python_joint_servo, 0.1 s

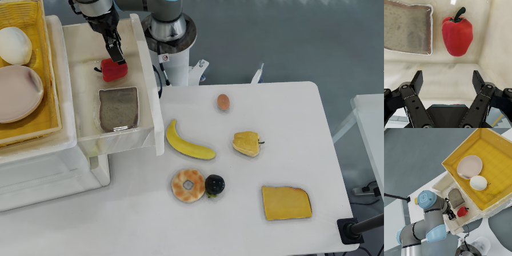R joints 113 -74 -111 -88 97 73, 368 51 299, -10 10 -99, -76 -65 1, 78. Camera 830 466 999, -42 -17 -89, -42 91 3
arm.servo_j([1.980, -1.290, -1.945, -1.533, 1.695, 1.275])
arm.gripper.move(0.078)

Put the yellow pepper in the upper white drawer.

arm.servo_j([2.153, -1.250, -1.873, -1.617, 1.639, 1.621])
arm.gripper.move(0.079)
